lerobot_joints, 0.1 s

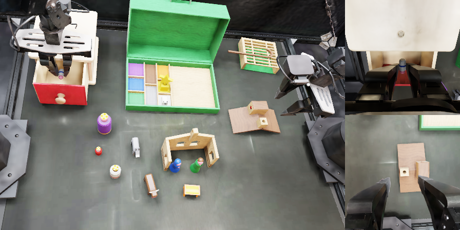R joints -19 -31 46 7 55 -23, 67 -221 152, 0 34 -94, 100 0 0, 42. L joints 46 -16 43 4 61 -44, 181 302 98, 5 -1 -100, -2 -100 1, 11. Camera -260 191 700, 46 -21 -86, -10 -98 19
{"right_j1.pos": -19.2, "right_j2.pos": -31.1, "right_j3.pos": 46.1, "right_j4.pos": 7.1, "right_j5.pos": 55.4, "right_j6.pos": -23.1, "right_grip.pos": 79, "left_j1.pos": 46.2, "left_j2.pos": -16.5, "left_j3.pos": 43.0, "left_j4.pos": 4.0, "left_j5.pos": 61.4, "left_j6.pos": -43.9, "left_grip.pos": 21}

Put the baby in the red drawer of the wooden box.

{"right_j1.pos": -19.2, "right_j2.pos": -31.1, "right_j3.pos": 46.1, "right_j4.pos": 7.1, "right_j5.pos": 55.4, "right_j6.pos": -23.1, "right_grip.pos": 79, "left_j1.pos": 46.4, "left_j2.pos": -13.4, "left_j3.pos": 46.2, "left_j4.pos": 4.4, "left_j5.pos": 55.0, "left_j6.pos": -44.5, "left_grip.pos": 0}
